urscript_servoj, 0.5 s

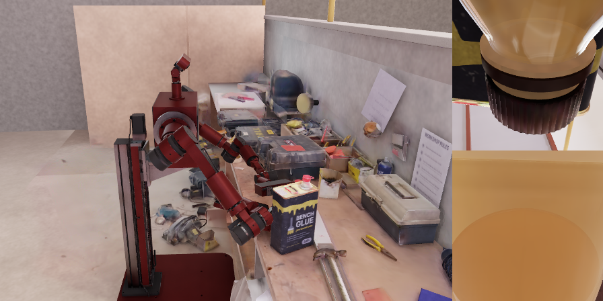R joints -51 64 149 120 135 112 109, 487 -279 36, 96 -2 -29, -2 -100 1, 52. L joints 33 106 7 -48 122 31 -5, 487 -276 173, 29 -93 22, 96 29 0, 64. Torso joints 569. Base. Head 0 40. Camera 158 -1747 901, 5 94 -34, 100 -5 0
servoj([-0.8894, 1.1170, 2.5948, 2.0925, 2.3520, 1.9550, 1.8976]) # right
rq_move(110) # right
servoj([0.5673, 1.8540, 0.1168, -0.8336, 2.1214, 0.5362, -0.0933]) # left
rq_move(76) # left
set_torso([0.569])
set_base([0.000, 0.000, 0.0000])
set_head([-0.0008, 0.6960])

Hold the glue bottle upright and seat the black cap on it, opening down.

rq_move(142) # right
servoj([0.5429, 1.8427, 0.0630, -0.9059, 2.0921, 0.4648, -0.0442]) # left
rq_move(66) # left
set_base([0.000, 0.000, -0.0003])
set_head([-0.0022, 0.6956])
